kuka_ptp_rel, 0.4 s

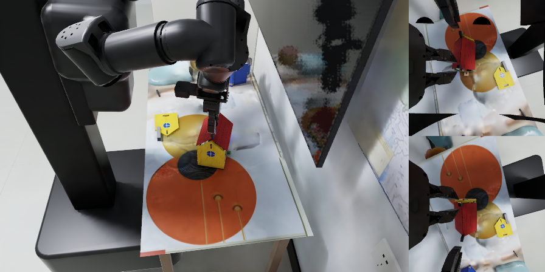R joints -119 -29 145 -130 -10 13 35, 304 -67 230, 3 15 -99, 28 95 15, 33. L joints -110 33 -131 -102 -19 -37 -40, 352 109 236, -5 -17 -98, 29 94 -17, 28. Camera 194 -895 1032, 7 70 -71, 100 -9 0

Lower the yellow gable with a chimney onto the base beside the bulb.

R: PTP_REL {A1 0.07, A2 -0.17, A3 -0.05, A4 -0.05, A5 0.16, A6 -0.01, A7 0.14}
R: GRIP(33.0)
L: PTP_REL {A1 0.13, A2 -0.09, A3 0.02, A4 0.05, A5 0.02, A6 -0.01, A7 -0.06}
